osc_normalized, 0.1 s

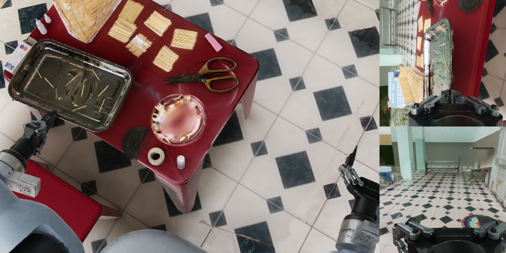R 547 -221 158, 96 11 -24, 12 -99 2, 103. L 250 504 73, 84 14 -53, -52 -8 -85, 7. Camera 122 26 1210, 23 14 -96, 52 -85 0

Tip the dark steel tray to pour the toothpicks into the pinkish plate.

[0.000, 0.000, 0.000, 0.000, 0.000, 0.000, -1.00, 0.000, 0.000, 0.000, 0.000, 0.000, 0.000, 1.00]
